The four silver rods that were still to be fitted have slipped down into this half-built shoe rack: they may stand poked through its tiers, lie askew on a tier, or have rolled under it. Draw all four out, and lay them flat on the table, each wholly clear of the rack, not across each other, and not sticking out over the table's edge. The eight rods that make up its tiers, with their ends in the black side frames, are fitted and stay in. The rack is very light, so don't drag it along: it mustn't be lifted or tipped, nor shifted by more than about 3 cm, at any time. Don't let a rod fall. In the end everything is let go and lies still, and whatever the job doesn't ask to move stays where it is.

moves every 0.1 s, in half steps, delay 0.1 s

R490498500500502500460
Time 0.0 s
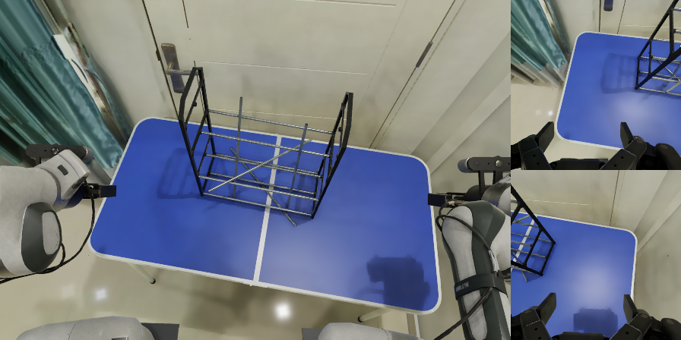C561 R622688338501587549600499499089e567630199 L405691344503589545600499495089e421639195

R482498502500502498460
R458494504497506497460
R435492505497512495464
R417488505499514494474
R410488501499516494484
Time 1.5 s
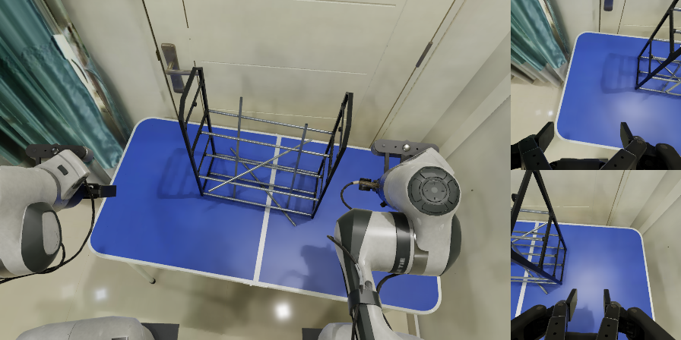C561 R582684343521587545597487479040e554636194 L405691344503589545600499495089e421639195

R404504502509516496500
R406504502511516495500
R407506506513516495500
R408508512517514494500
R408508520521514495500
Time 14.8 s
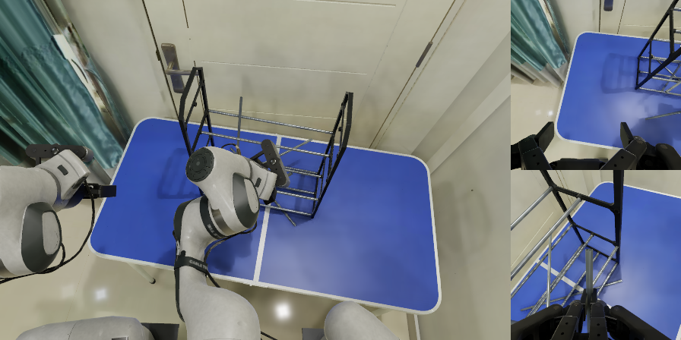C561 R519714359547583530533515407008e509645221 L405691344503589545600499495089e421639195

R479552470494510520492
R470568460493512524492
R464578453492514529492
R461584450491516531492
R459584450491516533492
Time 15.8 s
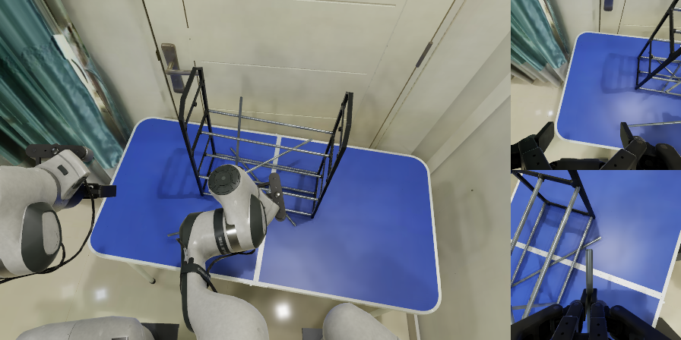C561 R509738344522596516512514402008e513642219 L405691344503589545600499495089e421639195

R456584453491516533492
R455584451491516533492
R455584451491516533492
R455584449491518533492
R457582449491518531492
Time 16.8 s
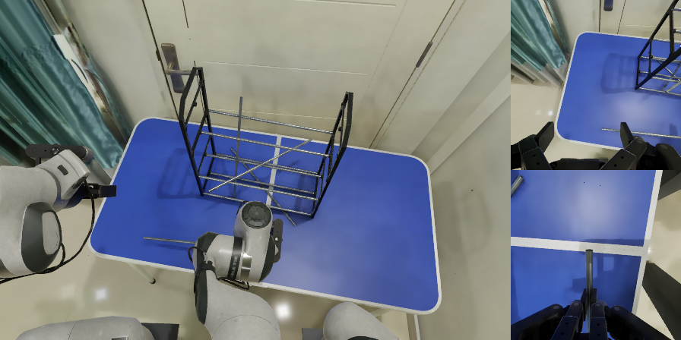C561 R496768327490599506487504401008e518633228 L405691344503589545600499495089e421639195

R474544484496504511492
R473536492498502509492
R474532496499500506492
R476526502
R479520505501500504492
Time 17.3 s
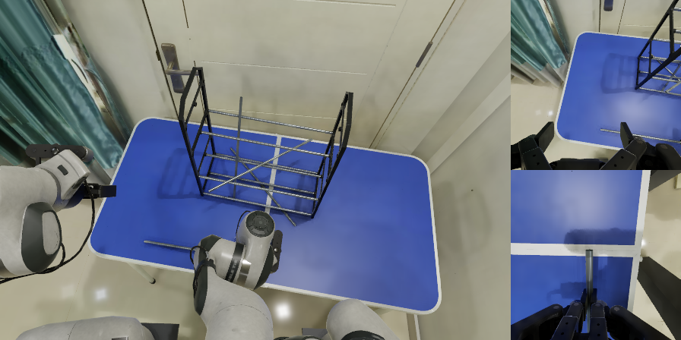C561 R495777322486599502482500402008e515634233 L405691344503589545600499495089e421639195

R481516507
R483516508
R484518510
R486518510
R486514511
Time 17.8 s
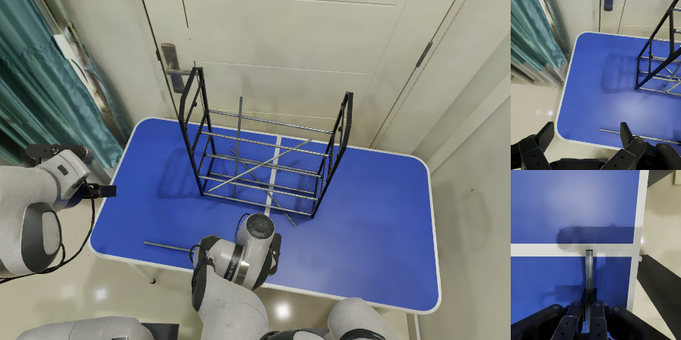C561 R494780321485599501481498402008e513635235 L405691344503589545600499495089e421639195

R486508511
R488504511
R490504511
R490504509
R490504509
R490502509
R490502509
R490502509
R490502509501498498532
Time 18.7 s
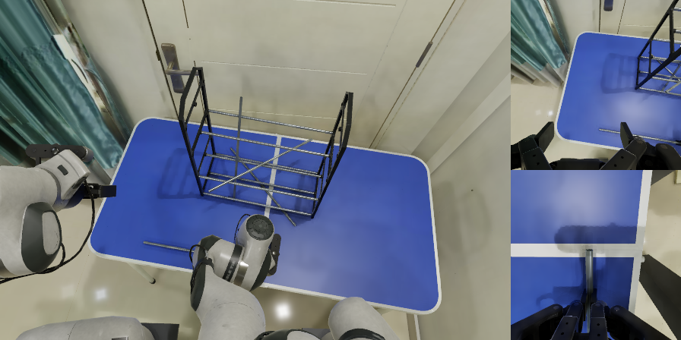C561 R493782322485599502481499402008e512636235 L405691344503589545600499495089e421639195

R490502509501498498532
R492502508501498498530
R494502508501498498521
R493500506501498498511
R493500506
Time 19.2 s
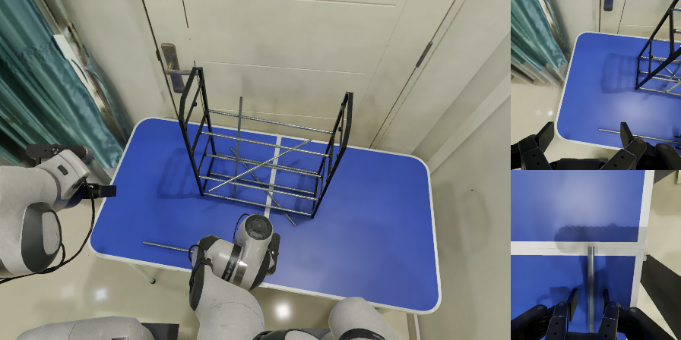C561 R493782322485599502482499402039e511637235 L405691344503589545600499495089e421639195

R493500506
R495500505
R495500505
R495500503
R495500503
R495500503
R495500503
R494484508502500500500
R495470512502502501500
R497436531503512505500
R499402548505522511500
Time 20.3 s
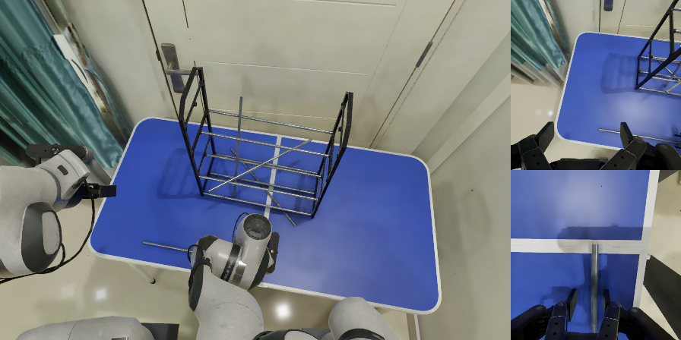C561 R493781324485599504481501402040e512636235 L405691344503589545600499495089e421639195

R498376562507532519500
R498366562506536523500
R506370558504540526500
R510376557502542524500
R511382557502542524500
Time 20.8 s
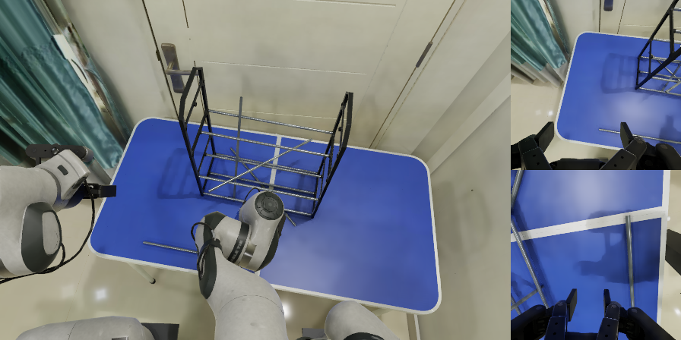C561 R492757341476596517462507408040e520630233 L405691344503589545600499495089e421639195

R510386559502542524500
R507386562502540524500
R502382567502540524500
R503382573501540522500
R503382575503542522500
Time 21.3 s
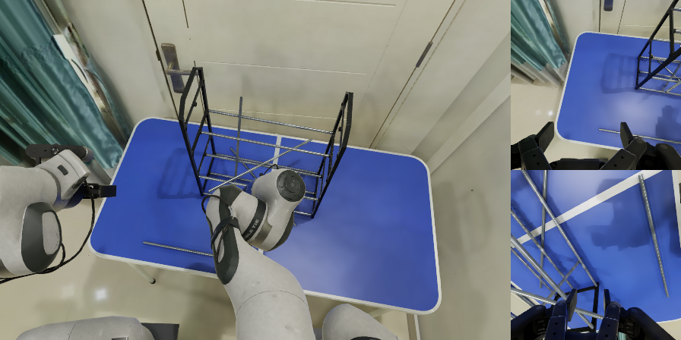C561 R494734357467590530438504421040e526626231 L405691344503589545600499495089e421639195

R503386575503542522500
R506392577503540522500
R509398580503540520500
R512404586501538520500
R513414589501538520500
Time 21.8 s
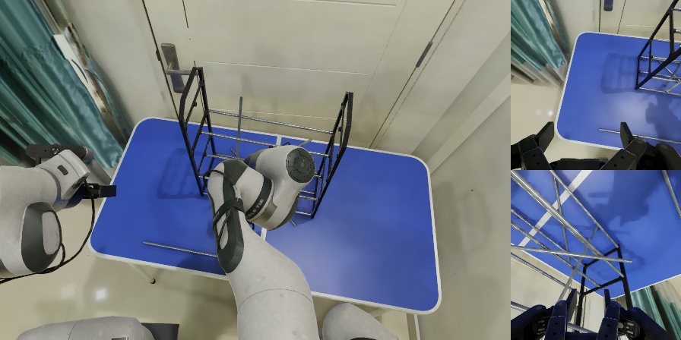C561 R494713373464582544421498439040e525627231 L405691344503589545600499495089e421639195

R513422591501536522500
R513438591501534520500
R510450592503532520500
R504470567500524516500
R501476566500522516500
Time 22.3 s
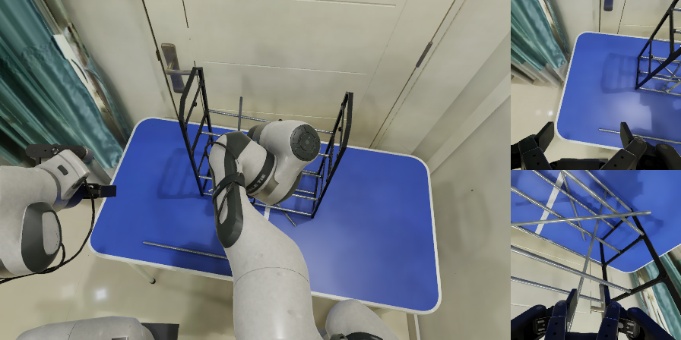C561 R497699390466576555410492456040e522627238 L405691344503589545600499495089e421639195

R499478566500520518500
R498480562500518518500
R497480558500518518500
R498482552500516516500
R496482544500514516500
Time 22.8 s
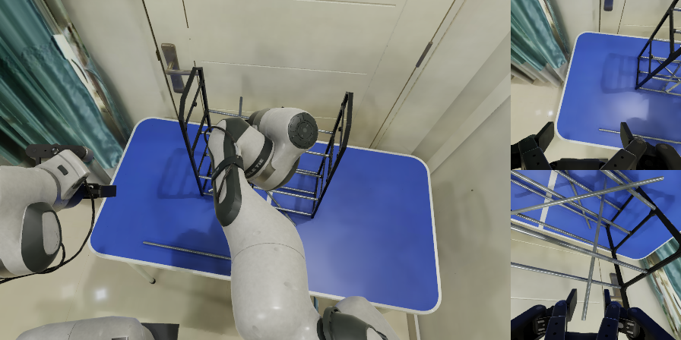C561 R498696400468574560407487466040e520627246 L405691344503589545600499495089e421639195

R495484538499512515500
R493486532499510515500
R494488528499508513500
R494488526501508512500
R496488526501508512500
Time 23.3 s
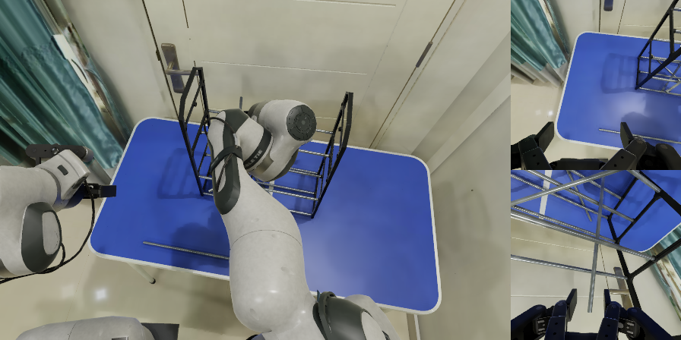C561 R498694406469572562406485471040e520628250 L405691344503589545600499495089e421639195

R496488526501510512500
R494488520499508513500
R495490514498506511500
R496490509498504511500
R496492507500504510500
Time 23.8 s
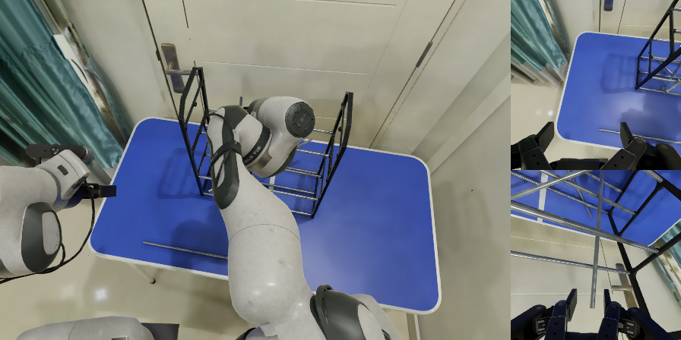C561 R498693409470571563405483473040e519628252 L405691344503589545600499495089e421639195

R495494505500504508500
R495494505500504508500
R495494505498502509500
R497492505498504509500
R497492507498504509500
R489510523498502509500
R481526540498502509500
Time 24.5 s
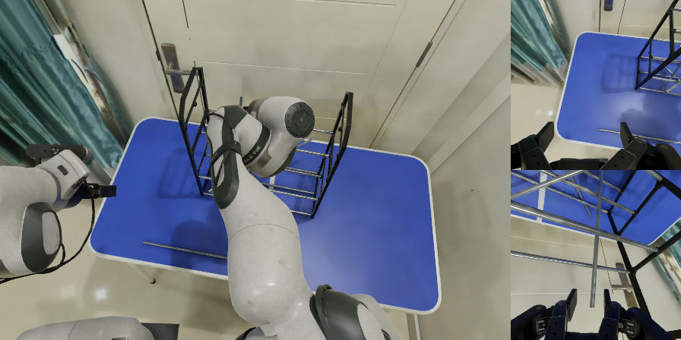C561 R498694409469571563405483473040e519628253 L405691344503589545600499495089e421639195

R477538551498502509500
R476538555500502508500
R479526548502502508500
R483514541503502505500
R489502529
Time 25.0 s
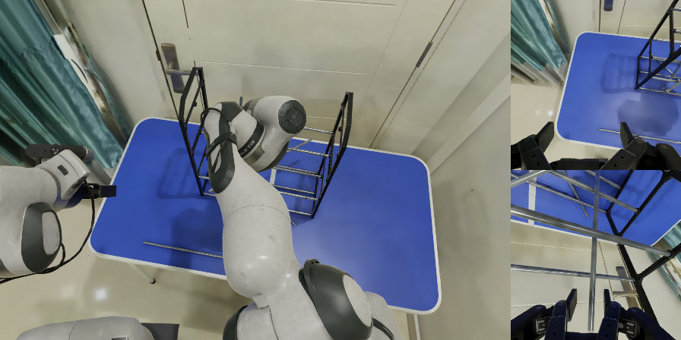C561 R494702416468572561405480475040e517631261 L405691344503589545600499495089e421639195

R491494521
R493488514
R495486512
R496486511503502503460
R498488509503502503460
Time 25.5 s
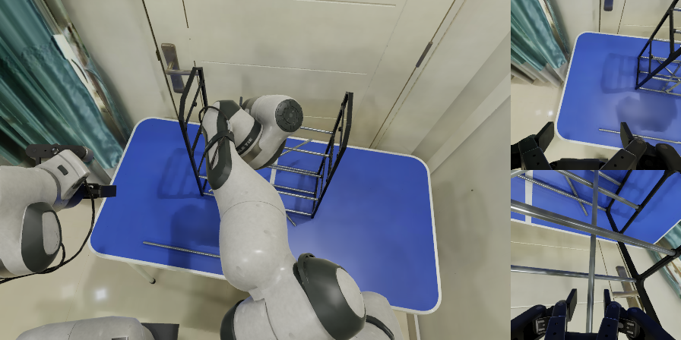C561 R493704418468572562405480475038e516632264 L405691344503589545600499495089e421639195

R500488508503502503464
R500490508503502503474
R500490508503502503483
R500490508503502503492
R500490508503502503492
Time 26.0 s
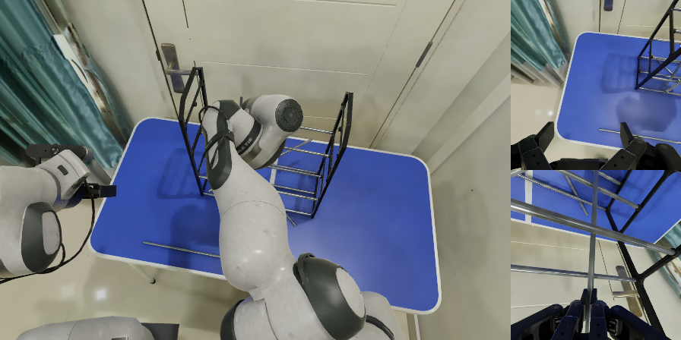C561 R493703418468572562405480475008e516632264 L405691344503589545600499495089e421639195

R500490508503502503492
R498490509
R497490507
R497492507
R499496504
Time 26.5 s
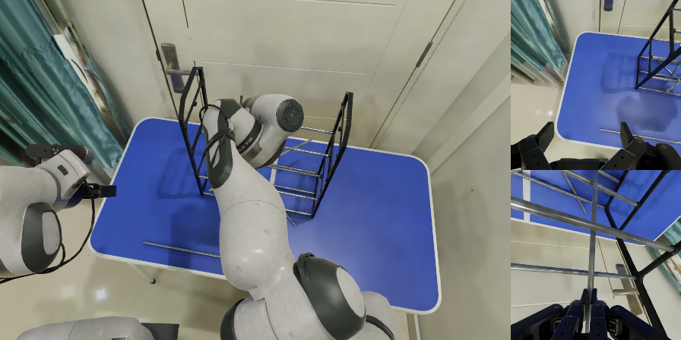C561 R493703418468571562405479475008e516632264 L405691344503589545600499495089e421639195

R502484508
R503474514
R505436530500500502492
R506402544
R504372552497498505492
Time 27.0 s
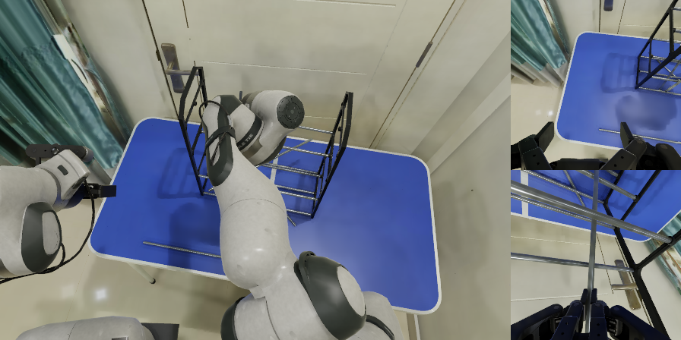C561 R493698421467570564406478474008e516632265 L405691344503589545600499495089e421639195

R499358556494496508492
R489354550493494512492
R482354543493490514492
R481354542497484507492
R485352543500480500492
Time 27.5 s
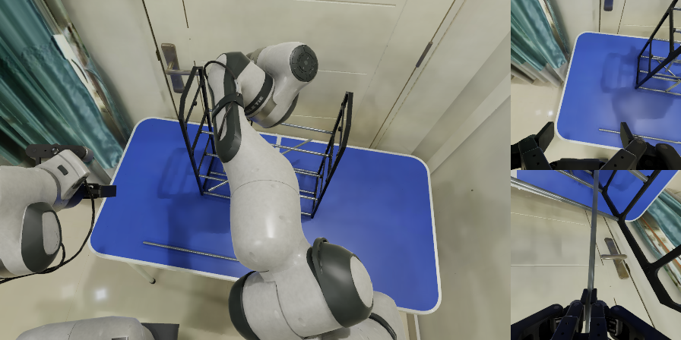C561 R490672432459566563409472469008e520632273 L405691344503589545600499495089e421639195

R496352544504474489492
R505352546506472480492
R507352537503468477492
R505354528500468475492
R506382509494470475492
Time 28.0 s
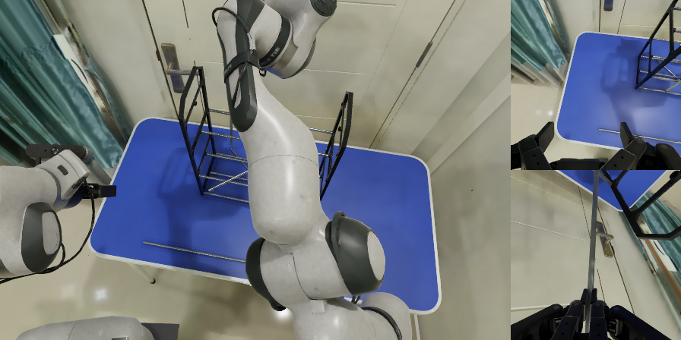C561 R488644440451565557415478452008e527633286 L405691344503589545600499495089e421639195

R509410494490476474492
R514452474485480471492
R517480461484484467492
R518512446484488469492
R520534436485492471492
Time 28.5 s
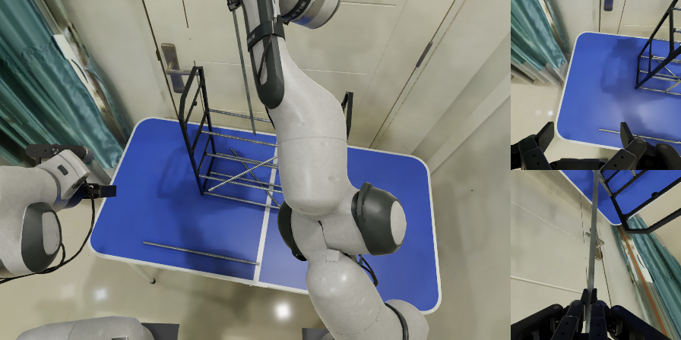C561 R490630437449574543425485436008e539637302 L405691344503589545600499495089e421639195

R520550427486494475492
R522556421489496480492
R527562413490496486492
R534564412490496492492
R539570413491496496492
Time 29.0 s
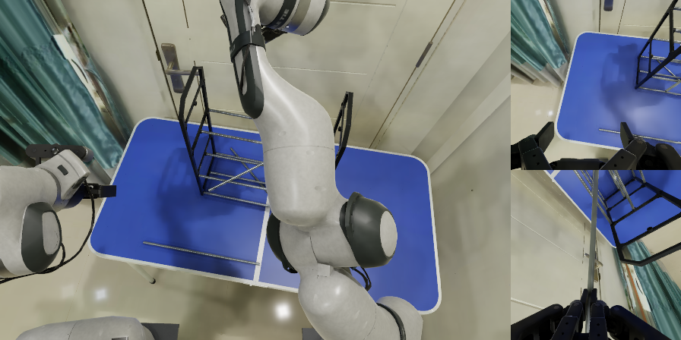C561 R489640428458583536427493432008e533635296 L405691344503589545600499495089e421639195

R542578416491496498492e471454386
R542584418491494498492e476460393
R540586418493494496492
R539586421493496496492
R539586423493496496492
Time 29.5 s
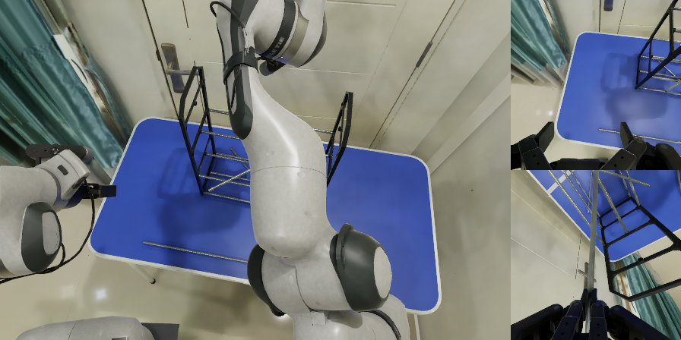C561 R491652416460585532430493429008e526630279 L405691344503589545600499495089e421639195

R539586423492494494492
R541586422494494493492
R542586424494494493492
R542588424494494491492
R542590424494494491492
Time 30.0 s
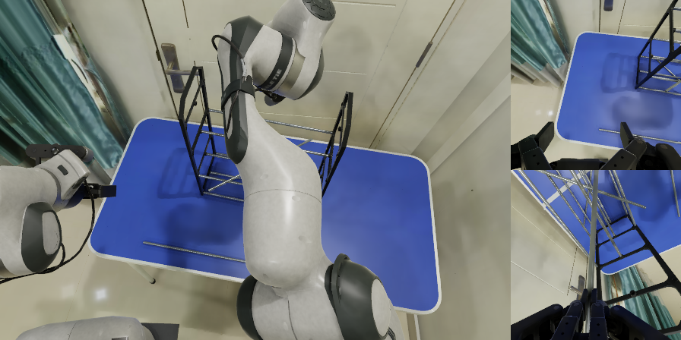C561 R494666405461587529433495426008e522628267 L405691344503589545600499495089e421639195

R542590426493494489492
R544590426495494487492
R544590426494494485492
R544590426494494485492
R544590426494494485492
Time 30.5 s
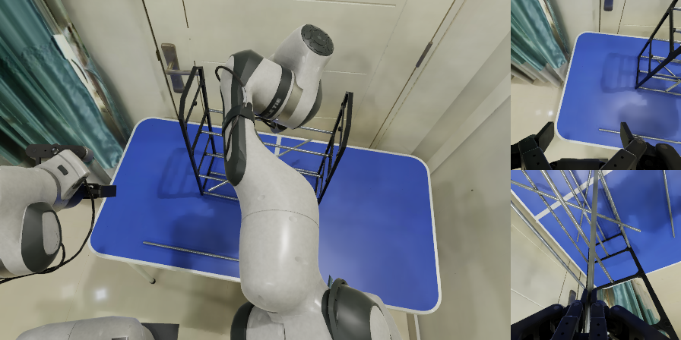C561 R497681395463589525437496422008e520628257 L405691344503589545600499495089e421639195

R544588426496492482492
R544588426496492482492
R544586426496492482492
R544586426496490482492
R544586424496490482492
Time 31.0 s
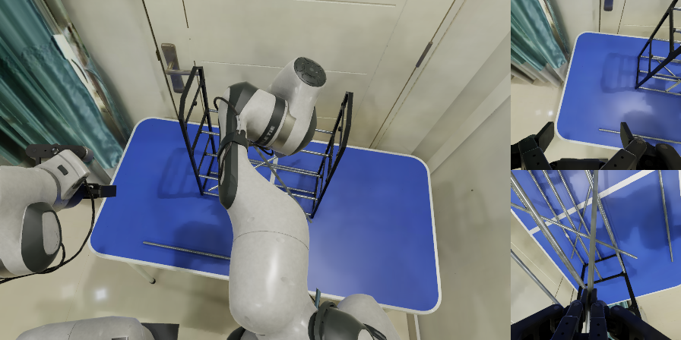C561 R500696384469593521443499418008e517630250 L405691344503589545600499495089e421639195

R544584424495490481492
R543582422495490481492
R543582422493488481492e496510448
R545578421493488481492e498510449
R544572426493490481492
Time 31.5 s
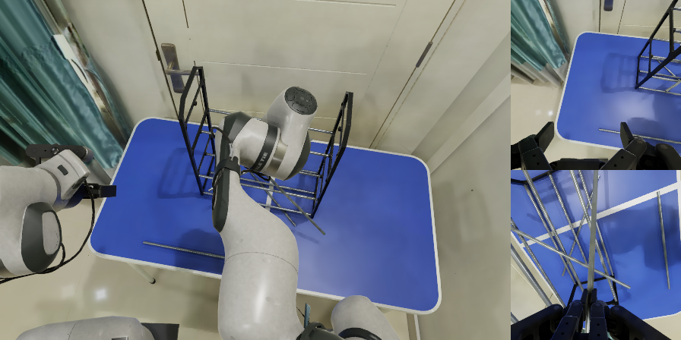C561 R503710374476596517449502414008e514633243 L405691344503589545600499495089e421639195

R541560437494492483492
R538552444494494483492
R537546448494494485492
R534542453494494485492
R533538455495494487492
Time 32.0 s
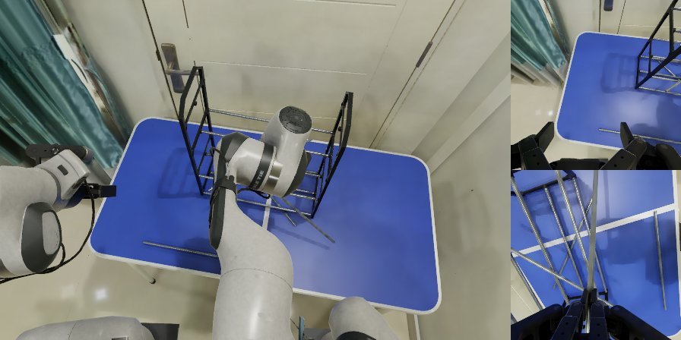C561 R506719367481597515454504412008e512635238 L405691344503589545600499495089e421639195

R530532460495496487492
R529528464493496489492
R529528464493498489492
R529528464493498489492
R528528462493496489492
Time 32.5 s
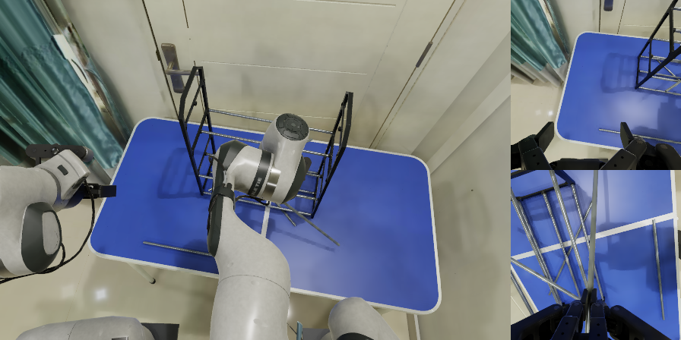C561 R507722364484598513455505411008e512636236 L405691344503589545600499495089e421639195

R527524465495496489492
R524520470496498491492
R523516474496498491492
R523514476496500493492
R523514476496500493492
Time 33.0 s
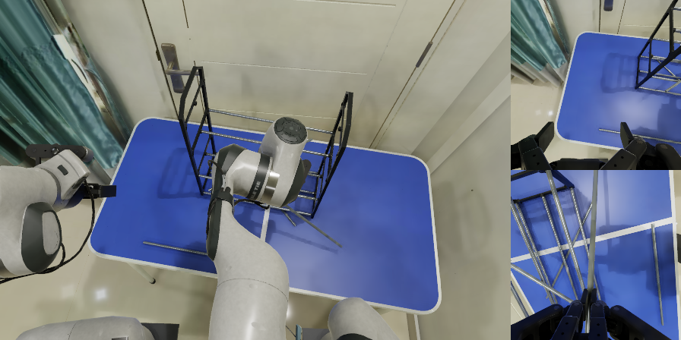C561 R508724362486598513456505410008e511637235 L405691344503589545600499495089e421639195

R523514476494500493492
R521514476494500493492
R521514476494500493492
R521514476494500493492
R524520470494498491492
R527526465494498491492
R528538452493496487492
R529550442492492483492
R535560432491490480492
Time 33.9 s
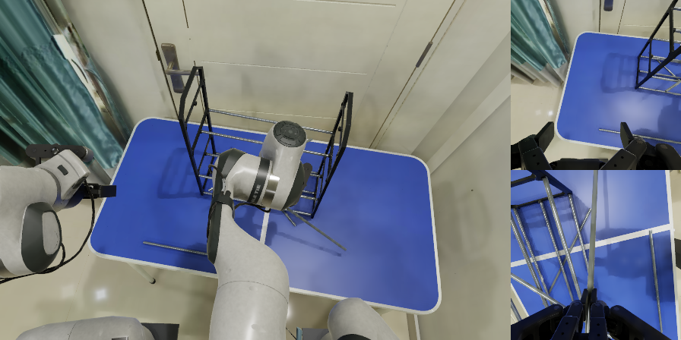C561 R510727359489599510458505410008e511637234 L405691344503589545600499496089e421639195

R538566427493490477492
R544566426493490477492
R546566425492490475492
R548564425492490475492
R548564425492490475492
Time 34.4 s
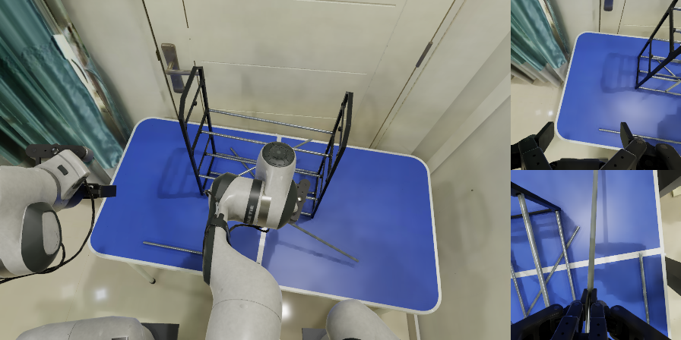C561 R514739348499600505463504407008e510641228 L405691344503589545600499496089e421639195

R548562427492490475492
R548562427492490475492
R548560427492488475492
R550560426492488475492
R550558426492488475492
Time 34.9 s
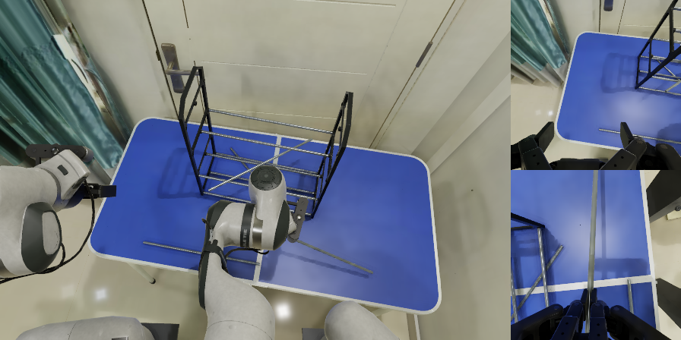C561 R519751336511599500469503405008e509645222 L405691344503589545600499496089e421639195

R550556426492488475492
R550554426492488475492
R550554426492490475492
R549556429493490477492
R547556431493492479492
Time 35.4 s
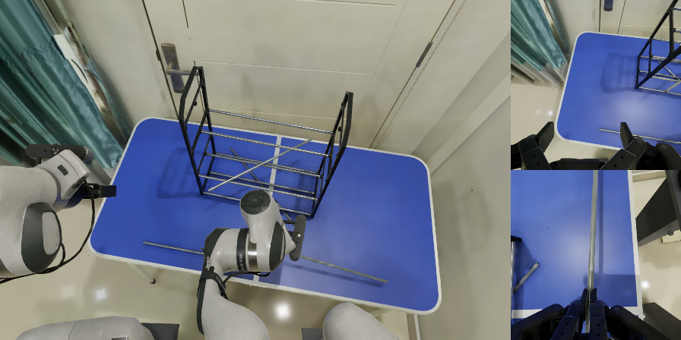C561 R525762323524597496477501403008e509649216 L405691344503589545600499496089e421639195

R541560439496494484492
R535558448497496488492
R527550459499498494492
R519544469
R515538478
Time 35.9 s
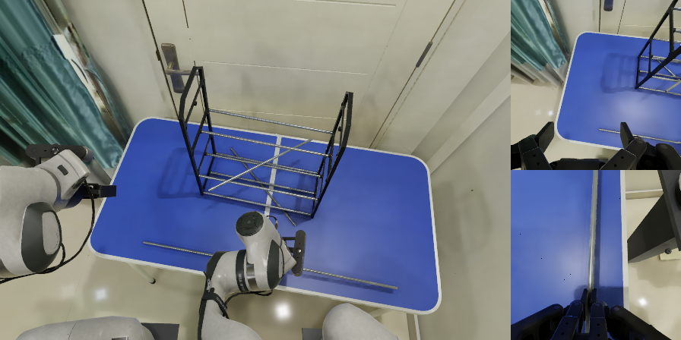C561 R531773315533594494482500402008e509652213 L405691344503589545600499496089e421639195

R512534483
R511530485499500502492
R511526487
R509520487
R508520490
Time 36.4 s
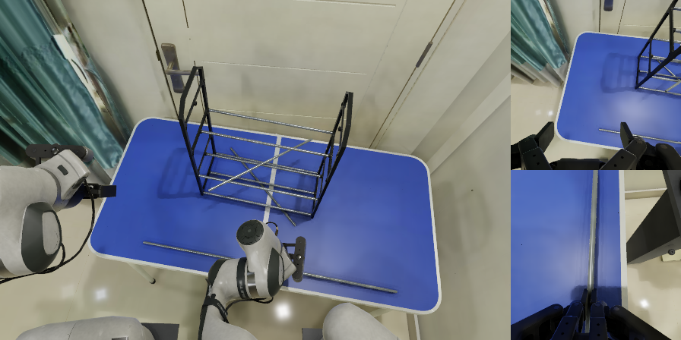C561 R532778313534594495482501402008e508654213 L405691344503589545600499496089e421639195

R508520490e494502508
R506522490e494504508
R506516492
R505510495
R503506497
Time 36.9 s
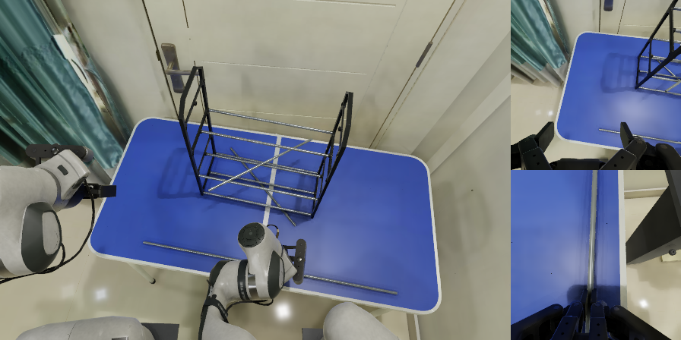C561 R532781312534594495482501402008e507654214 L405691344503589545600499496089e421639195

R501504498
R501504498
R501504498
R501504498
R501504498
R503504497499500504532
R503502497499500502532
R503500497500500502531
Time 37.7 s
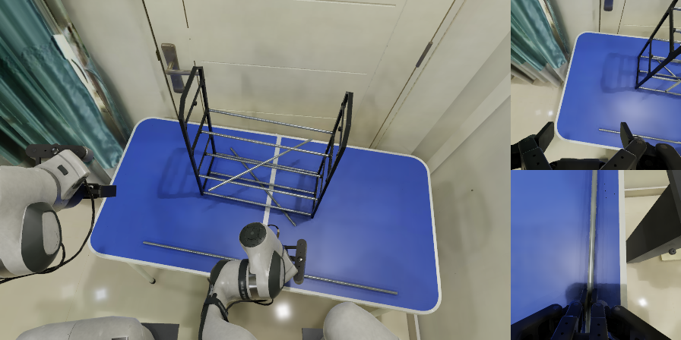C561 R532781312532594494482500402014e506655214 L405691344503589545600499496089e421639195

R503500497500500500521
R503500495500500500512
R505500495
R505500495
R505498497
